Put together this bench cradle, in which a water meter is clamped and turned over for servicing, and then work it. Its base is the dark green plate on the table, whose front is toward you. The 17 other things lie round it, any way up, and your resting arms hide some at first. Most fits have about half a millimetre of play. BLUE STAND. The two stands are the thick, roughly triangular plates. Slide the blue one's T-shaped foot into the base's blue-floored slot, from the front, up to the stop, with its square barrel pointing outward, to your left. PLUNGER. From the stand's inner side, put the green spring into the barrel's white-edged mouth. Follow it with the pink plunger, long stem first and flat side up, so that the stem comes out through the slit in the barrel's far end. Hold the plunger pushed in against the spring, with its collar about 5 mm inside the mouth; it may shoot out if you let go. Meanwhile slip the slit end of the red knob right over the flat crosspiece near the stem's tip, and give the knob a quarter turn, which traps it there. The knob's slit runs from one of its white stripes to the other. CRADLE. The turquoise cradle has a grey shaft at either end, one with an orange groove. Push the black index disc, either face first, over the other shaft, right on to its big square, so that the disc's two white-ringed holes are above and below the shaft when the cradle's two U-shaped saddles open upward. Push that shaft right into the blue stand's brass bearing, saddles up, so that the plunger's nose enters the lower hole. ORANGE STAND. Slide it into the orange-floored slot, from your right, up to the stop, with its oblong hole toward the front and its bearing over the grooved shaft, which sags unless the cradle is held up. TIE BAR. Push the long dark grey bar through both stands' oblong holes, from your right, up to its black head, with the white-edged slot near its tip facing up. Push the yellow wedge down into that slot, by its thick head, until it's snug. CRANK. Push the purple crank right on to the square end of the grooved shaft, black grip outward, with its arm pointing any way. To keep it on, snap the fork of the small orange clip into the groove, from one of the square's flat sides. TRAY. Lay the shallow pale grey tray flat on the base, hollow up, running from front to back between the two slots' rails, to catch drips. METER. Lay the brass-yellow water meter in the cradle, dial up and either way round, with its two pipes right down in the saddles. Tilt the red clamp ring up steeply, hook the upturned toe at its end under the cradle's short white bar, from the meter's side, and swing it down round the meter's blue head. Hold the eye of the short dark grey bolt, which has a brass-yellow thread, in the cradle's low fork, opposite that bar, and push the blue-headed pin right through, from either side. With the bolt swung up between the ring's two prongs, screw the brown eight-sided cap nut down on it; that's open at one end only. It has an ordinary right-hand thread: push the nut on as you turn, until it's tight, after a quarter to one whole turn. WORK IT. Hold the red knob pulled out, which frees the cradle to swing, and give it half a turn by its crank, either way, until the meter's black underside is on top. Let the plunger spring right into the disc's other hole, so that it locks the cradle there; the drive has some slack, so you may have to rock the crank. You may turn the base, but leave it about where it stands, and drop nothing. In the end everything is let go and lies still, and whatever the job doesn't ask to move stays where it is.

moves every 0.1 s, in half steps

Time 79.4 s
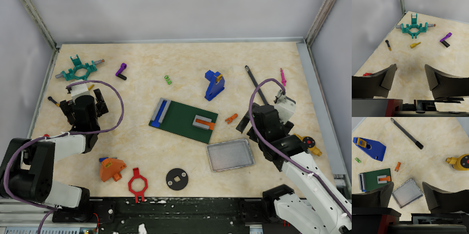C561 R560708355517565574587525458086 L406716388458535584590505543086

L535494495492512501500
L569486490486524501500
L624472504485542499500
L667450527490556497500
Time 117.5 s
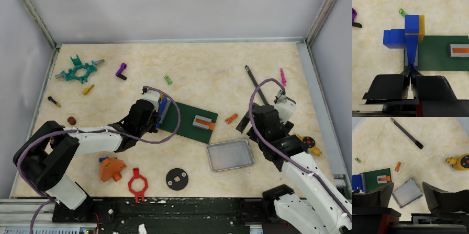C561 R560708355517565574587525458086 L472726378526558577595501468000

L512486515505500496500
L512486515505500496500
L510486513505500496500
L509486512505500496500
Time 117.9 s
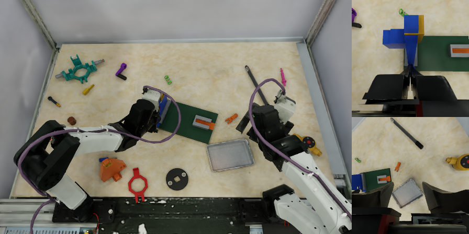C561 R560708355517565574588525458086 L473727378526558577595501468000

L509486512505500496500
L509486512505500496500
R475476512499488496500 L502494489504502499500
R452454525495476491500 L493502464500502500500
R409434563497460486500 L493502466
R379430596498446484500 L490502469
R364452613497440482500 L492506473
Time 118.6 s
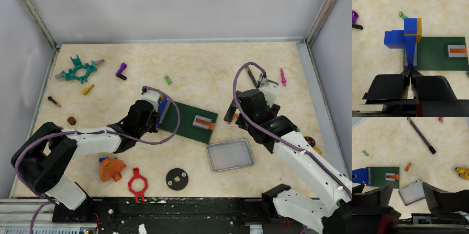C561 R547701364508568573595517474086 L473725378527556578595500467000

R359464619500438483500 L489514472
R356470622503438486500 L487518473493500505500
R353472624506438489500 L489514476495500504500
R352484622506438489500 L492510484
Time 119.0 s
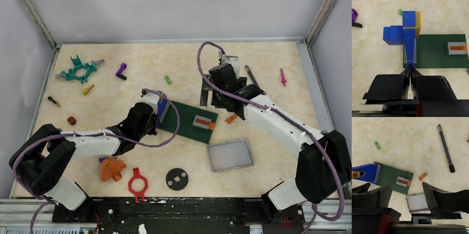C561 R527701382494571570600507500086 L472725376527556578594501467000

R350496618506438489500 L494508490
R351508613507440491500 L495510491
R351514613507440491500 L496508495
R359522606509446495500 L497506497
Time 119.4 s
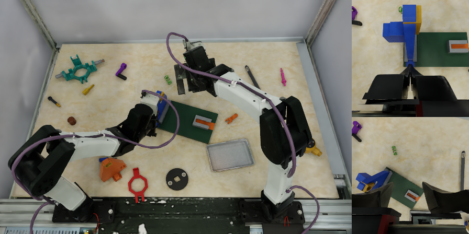C561 R506706401481573566597501526086 L472726375526557578594501467000

R367526601509450496500 L497504499
R398530574508464499500
R422526558507476502500
R452508531506486504500
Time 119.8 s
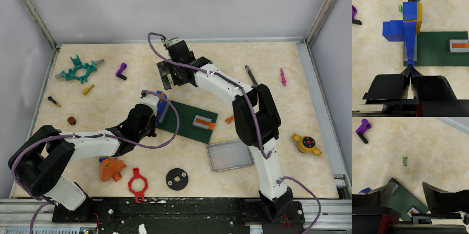C561 R493715412474573563592498540086 L472727374526558577595501467000

R467488519507490506500
R475476512507492506500
R476470511508492505500
R478472511508494505500
